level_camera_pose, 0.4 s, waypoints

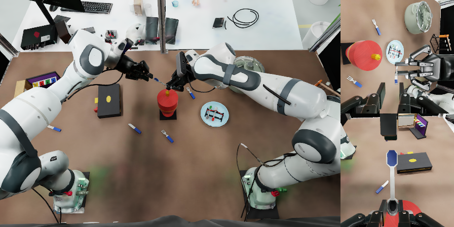R -6 849 566, -71 71 -2, -2 0 100, 22. L -104 770 564, 71 71 1, 71 -71 0, 26. Camera 1208, 0 90 44, 100 0 0
R498712392429571498498500600022 L474692391571571501571429500026

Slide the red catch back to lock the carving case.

R498712392429571498498500600000 L476691392571571501571429501026
